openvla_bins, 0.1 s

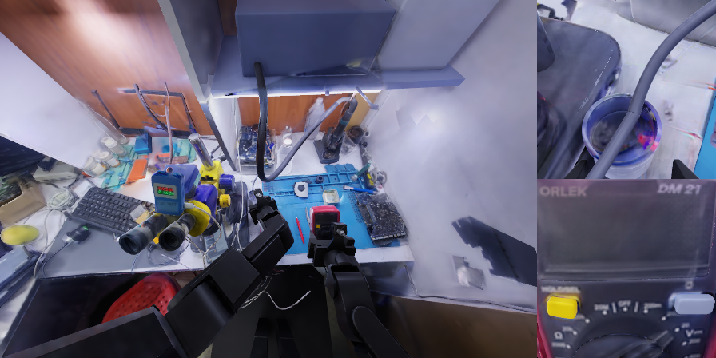R 170 170 524, 0 -36 93, 100 0 0, 75. L -50 84 690, -41 -40 82, 88 -41 24, 43. Base. Camera 654, 0 -51 -86

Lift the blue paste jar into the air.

128 128 128 128 128 128 89 128 128 128 128 128 128 95 128 128 128
